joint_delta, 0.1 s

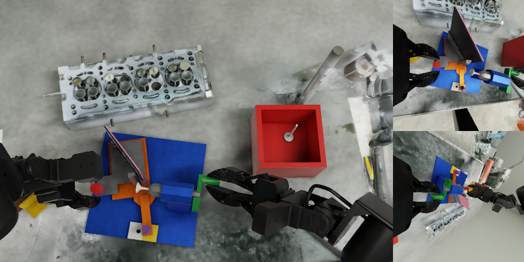R joints 8 -61 23 -149 -6 29 23, 329 -38 132, 43 75 -49, 86 -19 47, 19. L joints -108 76 -120 -132 37 45 -44, 347 231 79, 3 -33 -95, -100 -4 -1, 38. Camera 156 16 993, 32 -3 -95, -9 -100 0

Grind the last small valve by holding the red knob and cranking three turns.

R500500500500500500500481 L532511518478492517512500
